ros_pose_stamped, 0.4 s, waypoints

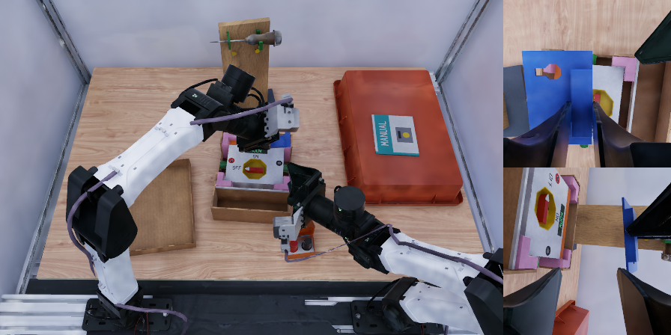R 274 -68 162, 61 76 -22, 23 10 97, 56. L 345 -12 210, 18 -70 -69, -97 -3 -23, 20. Camera -164 10 947, 51 2 -86, 1 -100 -1
right_pose: {position: {x: 0.2741, y: -0.0675, z: 0.1621}, orientation: {x: 0.302, y: 0.721, z: 0.600, w: 0.172}}
right_gripper: {position: 0.0561}
left_pose: {position: {x: 0.3447, y: -0.0122, z: 0.2102}, orientation: {x: 0.629, y: -0.673, z: 0.344, w: 0.185}}
left_gripper: {position: 0.0196}

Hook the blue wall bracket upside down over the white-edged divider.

right_pose: {position: {x: 0.2701, y: -0.0616, z: 0.1661}, orientation: {x: 0.272, y: 0.724, z: 0.609, w: 0.177}}
right_gripper: {position: 0.0570}
left_pose: {position: {x: 0.3186, y: -0.0044, z: 0.1702}, orientation: {x: 0.685, y: -0.639, z: 0.228, w: 0.265}}
left_gripper: {position: 0.0000}
